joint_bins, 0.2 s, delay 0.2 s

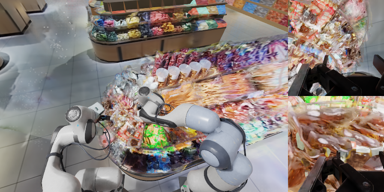R joints -7 8 48 -114 -24 128 51, 503 60 335, 27 -4 -96, -4 100 -5, 69. L joints 5 -62 8 -160 2 125 7, 344 367 443, 45 -1 -89, -3 100 -3, 88. Camera -94 57 1214, 65 2 -76, 4 -100 0

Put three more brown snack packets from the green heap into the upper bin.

128 128 128 128 128 128 128 198 128 128 128 128 128 128 128 255
